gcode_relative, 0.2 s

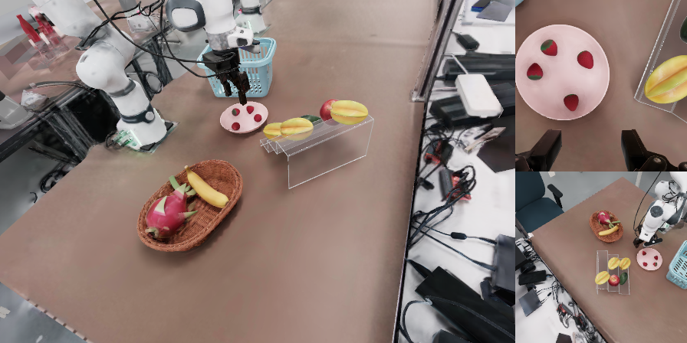R 395 107 175, -1 -2 -100, 92 -40 0, 63. Camera 880 -591 706, -38 57 -73, 90 41 -15

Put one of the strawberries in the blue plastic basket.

G91 G1 X-12.3 Y6.9 Z-24.2 A0.3 B-0.1 C5.2 S63.0
